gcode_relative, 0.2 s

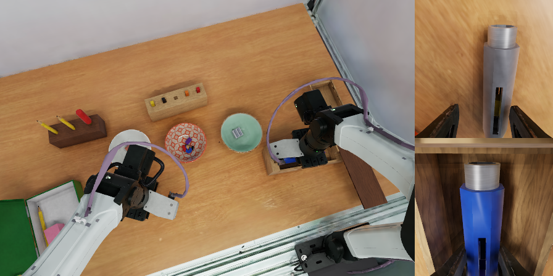R 251 -307 23, -5 1 -100, 99 -11 -5, 24. L 263 135 35, 3 -1 -100, -85 52 -3, 45. Camera 153 -3 759, 29 -9 -95, -29 -96 0

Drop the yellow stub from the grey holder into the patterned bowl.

T1 G91 G1 X0.0 Y0.0 Z0.0 A0.0 B0.0 C0.0 S12.8
T2 G91 G1 X0.7 Y-0.2 Z1.0 A-0.2 B-0.3 C0.1 S45.3
